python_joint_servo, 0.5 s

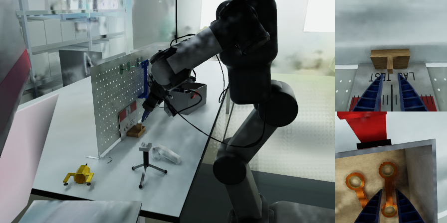R joints -42 -67 50 -75 94 -72 -57, 345 -372 71, -13 14 -98, 36 93 8, 22. L joints -62 25 -75 -92 -154 -78 5, 423 2 84, 49 -1 -87, 1 100 0, 25. Camera -49 1175 575, 27 -90 -34, -96 -29 0
right.servo_j([-0.729, -1.172, 0.869, -1.312, 1.641, -1.258, -1.002])
right.gripper.move(0.022)
left.servo_j([-1.082, 0.428, -1.312, -1.605, -2.685, -1.359, 0.084])
left.gripper.move(0.025)

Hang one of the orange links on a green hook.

right.servo_j([-0.751, -1.181, 0.923, -1.306, 1.613, -1.229, -1.001])
right.gripper.move(0.000)
left.gripper.move(0.026)
